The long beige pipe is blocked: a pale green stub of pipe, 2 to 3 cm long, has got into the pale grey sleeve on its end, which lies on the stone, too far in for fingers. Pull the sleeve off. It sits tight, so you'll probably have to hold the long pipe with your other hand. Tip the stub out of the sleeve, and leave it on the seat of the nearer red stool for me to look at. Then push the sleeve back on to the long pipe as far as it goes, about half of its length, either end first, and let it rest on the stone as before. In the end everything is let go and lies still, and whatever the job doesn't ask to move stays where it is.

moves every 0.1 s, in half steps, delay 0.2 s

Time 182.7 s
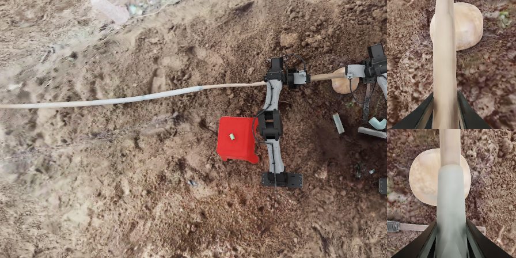C565 R524926368461590520505481598031 L463928368578561512500519402024

R506502499 L496504501
R506502499 L496504501
R506502499 L496504501
R506502501 L498504500
R504502501 L496504501
R504502501 L496504501
R504502501 L496504501
R504502501 L496504501
L498504500
L498504500
R494510499 L498504500
R488516500 L498502500
R484526501501498504490 L496502501
R482536500500498510490 L498502498
R479542498498494523490 L497502496
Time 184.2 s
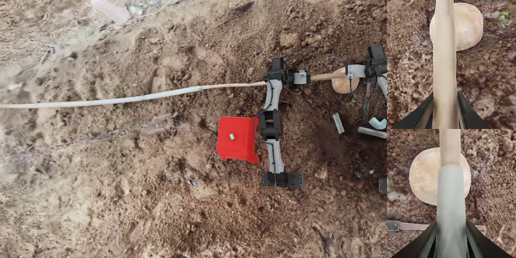C565 R525926368461590521506480598031 L463929368578561512500520402024

R479544498497492533490 L499498496
R479538498496492529490 L502494498
R475532499496490531490 L503492495499500494490
R467528500497490535490 L504492497499500494490
R467526500498490531490 L504492497499500494490
